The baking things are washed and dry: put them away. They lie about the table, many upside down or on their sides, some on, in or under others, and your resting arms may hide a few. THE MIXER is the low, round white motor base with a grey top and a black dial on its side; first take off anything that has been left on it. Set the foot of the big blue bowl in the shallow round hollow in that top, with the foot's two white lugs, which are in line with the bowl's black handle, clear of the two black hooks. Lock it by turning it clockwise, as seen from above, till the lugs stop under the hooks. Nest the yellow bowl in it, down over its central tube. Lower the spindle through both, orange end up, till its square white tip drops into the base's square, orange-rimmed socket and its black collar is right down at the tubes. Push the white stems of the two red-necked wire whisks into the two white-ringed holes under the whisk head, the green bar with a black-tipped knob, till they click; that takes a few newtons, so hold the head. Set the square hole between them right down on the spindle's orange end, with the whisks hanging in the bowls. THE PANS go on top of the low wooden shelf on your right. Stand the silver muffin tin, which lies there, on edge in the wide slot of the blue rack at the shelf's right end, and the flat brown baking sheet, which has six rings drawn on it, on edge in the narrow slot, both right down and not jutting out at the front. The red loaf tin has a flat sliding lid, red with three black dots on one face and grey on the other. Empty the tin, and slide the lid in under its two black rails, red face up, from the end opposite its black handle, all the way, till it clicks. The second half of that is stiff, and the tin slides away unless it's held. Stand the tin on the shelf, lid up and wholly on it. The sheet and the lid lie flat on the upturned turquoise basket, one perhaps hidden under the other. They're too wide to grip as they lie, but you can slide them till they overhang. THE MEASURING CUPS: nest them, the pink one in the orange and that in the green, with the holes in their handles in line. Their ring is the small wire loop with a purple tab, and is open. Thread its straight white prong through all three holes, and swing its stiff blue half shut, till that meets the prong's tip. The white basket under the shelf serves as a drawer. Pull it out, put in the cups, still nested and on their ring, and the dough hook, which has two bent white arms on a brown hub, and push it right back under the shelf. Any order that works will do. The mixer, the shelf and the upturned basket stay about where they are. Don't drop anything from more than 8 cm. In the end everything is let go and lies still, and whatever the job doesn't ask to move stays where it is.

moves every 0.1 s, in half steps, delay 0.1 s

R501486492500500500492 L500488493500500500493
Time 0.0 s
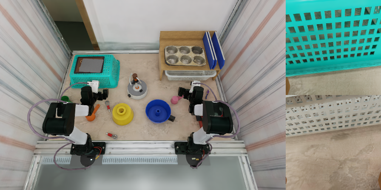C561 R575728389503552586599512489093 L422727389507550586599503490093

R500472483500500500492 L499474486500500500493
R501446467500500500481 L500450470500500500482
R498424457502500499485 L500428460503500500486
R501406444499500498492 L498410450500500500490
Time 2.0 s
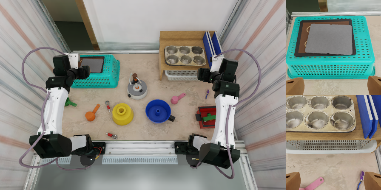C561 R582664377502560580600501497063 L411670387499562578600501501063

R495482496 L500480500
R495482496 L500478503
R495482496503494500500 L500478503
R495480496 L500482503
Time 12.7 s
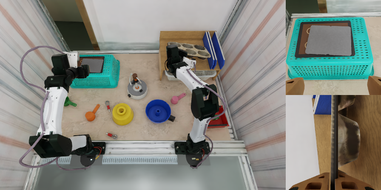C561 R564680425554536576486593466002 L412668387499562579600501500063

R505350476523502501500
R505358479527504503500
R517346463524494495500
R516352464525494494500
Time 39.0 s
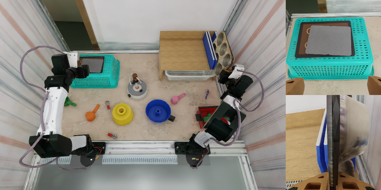C561 R618683396500517599599515497003 L412668387499562579600501500063

R507496517
R504496512
R503496508
R502496503
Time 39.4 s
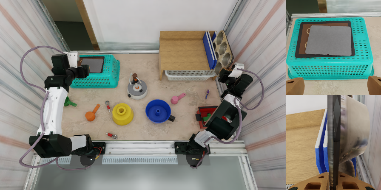C561 R618683398500517599599515498003 L412668387499562579600501500063

R502498503
R504498502
R503498500
R503498500
hold
R498496514500502493499
R492494526499502486499
R491494541499502486499
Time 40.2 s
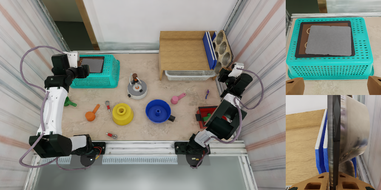C561 R618683400501517599599513497003 L412668387499562579600501500063

R495496548500500490499
R499498550501500494499
R502500550
R501500549
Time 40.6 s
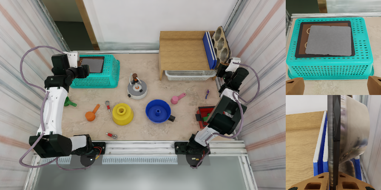C561 R617683408502518598599510496003 L412668387499562579600501500063

R501500546
R501500532
R501500524
R503500520
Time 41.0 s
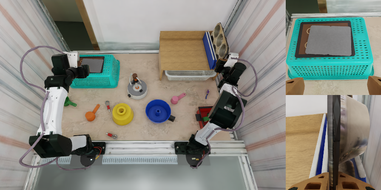C561 R617683415502517598599510496003 L412668387499562579600501500063

R502502523500498500499
R504502519
R506502515502498503499
R507504512501498504499
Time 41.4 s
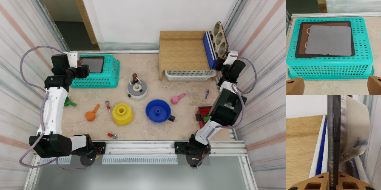C561 R618683419502517598599511496003 L412668387499562579600501500063

R508504514500498507499
R509504516501500509499
R507504510500500507499
R507504502
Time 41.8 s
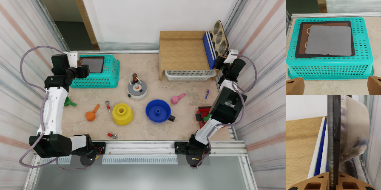C561 R618683422501517599599514497003 L412668387499562579600501500063

R504504499
R504504499
R504504499
R506504501
R504504499
R504504499
R506504498501500504521
R505502496501500504521
R504504495501500502515
